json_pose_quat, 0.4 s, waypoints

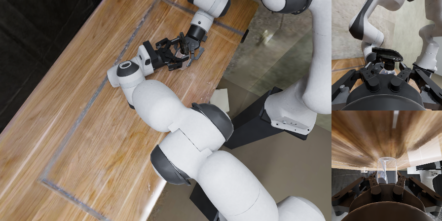R 487 -235 51, 3 93 -38, -100 3 0, 56. L 494 -246 131, -59 -80 -1, -80 59 9, 85. Camera 324 231 940, 13 -24 -96, -88 -47 0
{"right": {"position": [0.487, -0.235, 0.051], "rotation": [0.401, -0.577, 0.597, 0.388], "gripper": 0.056}, "left": {"position": [0.494, -0.246, 0.131], "rotation": [0.642, 0.349, -0.619, 0.287], "gripper": 0.085}}

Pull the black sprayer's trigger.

{"right": {"position": [0.486, -0.235, 0.052], "gripper": 0.017}, "left": {"position": [0.496, -0.249, 0.132], "rotation": [0.638, 0.355, -0.614, 0.298]}}
